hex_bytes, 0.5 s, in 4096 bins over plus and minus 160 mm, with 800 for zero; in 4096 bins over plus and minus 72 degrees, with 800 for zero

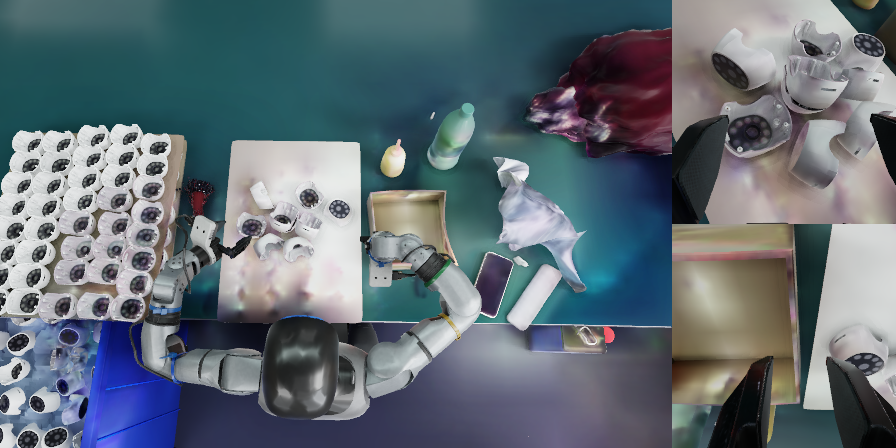R 94 956 242, 1 96 28, -100 0 1, 30. L -250 943 272, 55 50 67, 83 -24 -50, 82. Camera 1087, -1 96 29, 100 1 0

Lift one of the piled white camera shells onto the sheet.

7F87FC8057FF7FD7FFA097FC97EA4E8C068C95C000
